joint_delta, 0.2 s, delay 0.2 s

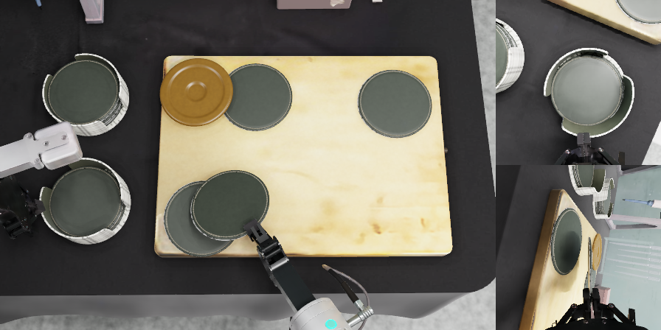R joints -37 79 -24 -126 -40 19 -19, 312 -189 77, 78 51 -38, 31 21 93, 3. L joints -96 43 124 -112 -87 46 8, 340 108 44, 11 -24 -97, -90 -43 0, 0. Camera 157 -201 873, 29 3 -96, 3 -100 -2

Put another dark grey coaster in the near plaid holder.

R637385445500394409649497
